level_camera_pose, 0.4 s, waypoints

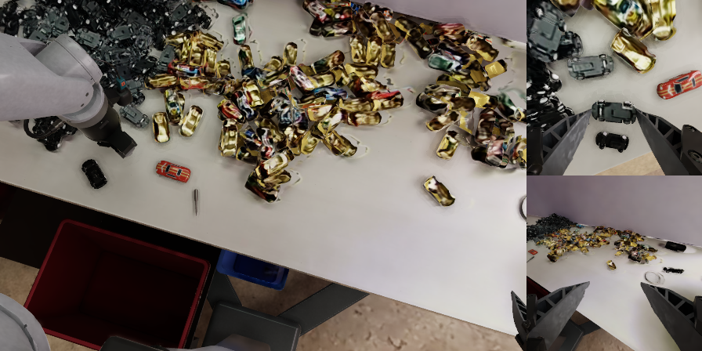R 394 648 28, -14 56 82, 99 2 15, 77. L -288 809 316, 1 100 -1, 75 -1 -67, 63. Camera 842, 0 95 30, 100 0 0
R599662257486556582599502515077 L428702329501600499575499433063

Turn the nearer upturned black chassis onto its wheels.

R573660272451547574585508552066 L439686326535593491577466446052
